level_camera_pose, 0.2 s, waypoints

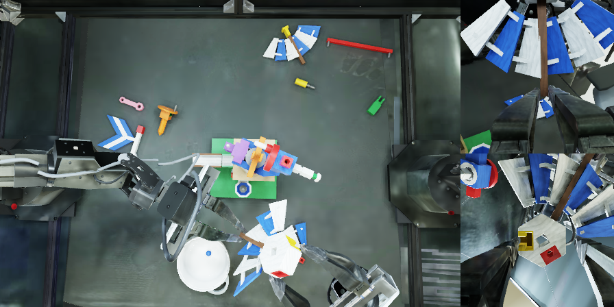R 76 397 -118, -74 7 66, -61 31 -72, 56. L 5 491 -91, 86 18 -49, -46 -17 -87, 8. Camera 694, -2 100 9, 100 2 0
R519599220426507566439531428056 L501623227586518451454483413008

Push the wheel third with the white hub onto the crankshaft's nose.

R519598221425507566438530427057 L501623227586518451454483413000
